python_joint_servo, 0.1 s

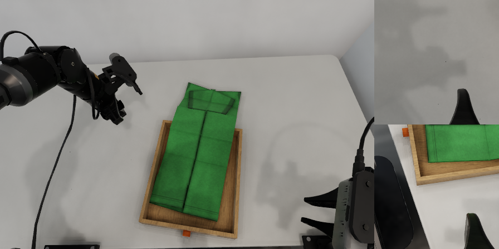R joints 24 28 -35 21 74 -49, 73 -179 222, 30 49 -82, 92 -37 11, 25. L joints -13 97 -65 -6 47 47, 354 195 126, 22 -13 -97, -82 -56 -11, 35. Camera 17 6 621, 49 2 -87, -3 -100 -4
right.servo_j([0.426, 0.490, -0.615, 0.372, 1.291, -0.856])
right.gripper.move(0.025)
left.servo_j([-0.235, 1.685, -1.139, -0.109, 0.814, 0.820])
left.gripper.move(0.035)

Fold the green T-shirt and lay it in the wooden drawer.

right.servo_j([0.426, 0.490, -0.616, 0.373, 1.291, -0.858])
right.gripper.move(0.026)
left.servo_j([-0.271, 1.783, -1.237, -0.134, 0.791, 0.944])
